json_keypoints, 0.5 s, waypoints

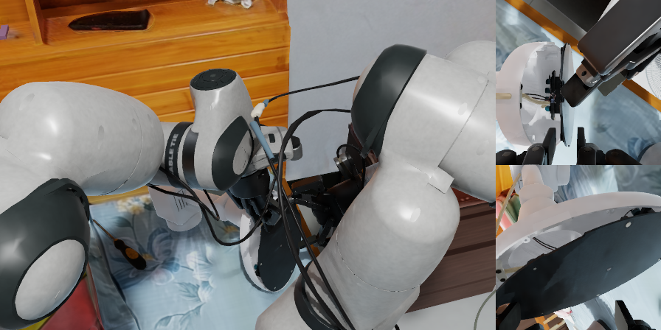R 284 -261 84, 19 86 -47, -47 -34 -81, 89. L 286 -211 119, -3 -24 -97, -86 -49 15, 24. Camera -353 52 915, 69 -25 -68, -34 -94 0
{"right": {"points": [261.9, -364.4, 140.4, 310.0, -242.3, 127.8, 258.5, -280.0, 39.2]}, "left": {"points": [289.3, -182.3, 235.6, 267.0, -221.8, 122.3, 305.0, -200.0, 115.9]}}

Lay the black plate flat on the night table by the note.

{"right": {"points": [251.6, -364.8, 132.8, 298.1, -242.2, 118.8, 245.3, -280.8, 31.3]}, "left": {"points": [292.8, -187.4, 224.2, 280.2, -220.7, 109.2, 297.3, -210.8, 106.2]}}
